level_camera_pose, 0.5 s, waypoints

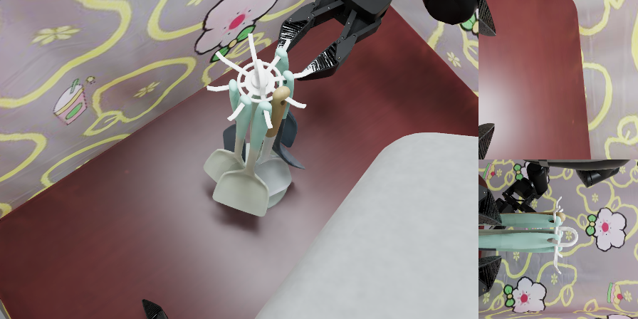R 70 539 298, -68 -4 -73, -73 0 69, 35. L -204 793 -18, -38 60 70, 89 2 46, 92. Camera 874, 0 96 29, 100 0 0
R517635324432496427427500569035 L449698246462560570589502546092

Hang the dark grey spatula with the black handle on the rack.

R526635337432496427427500568036
